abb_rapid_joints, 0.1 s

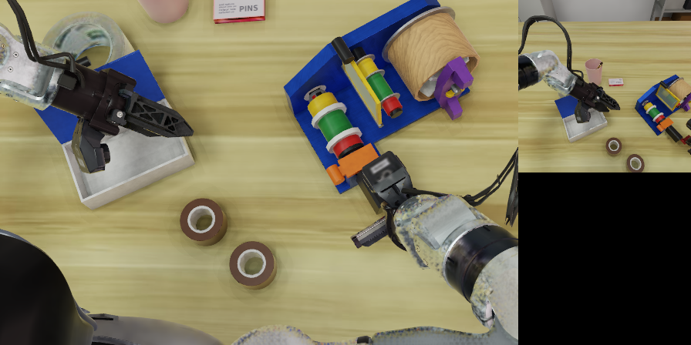R joints -56 -92 91 -24 80 28 -4, 211 -229 60, 33 15 -93, -55 83 -6, 0. L joints -88 44 -98 32 54 -59 29, 280 10 143, -14 -76 -64, -30 -58 76, 46. Camera 1 -204 877, 30 15 -94, 6 -99 -14
T_ROB_R: MoveAbsJ [-56.3,-92.3,91.0,-23.9,80.5,28.1,-4.4], vmax, fine, tool0;
T_ROB_R: g_MoveTo 0.0;
T_ROB_L: MoveAbsJ [-87.8,43.8,-97.7,31.7,53.7,-58.6,28.8], vmax, fine, tool0;
T_ROB_L: g_MoveTo 46.3;

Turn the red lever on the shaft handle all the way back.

T_ROB_R: MoveAbsJ [-55.7,-91.0,91.4,-21.0,78.9,26.9,-4.3], vmax, fine, tool0;
T_ROB_L: g_MoveTo 46.1;
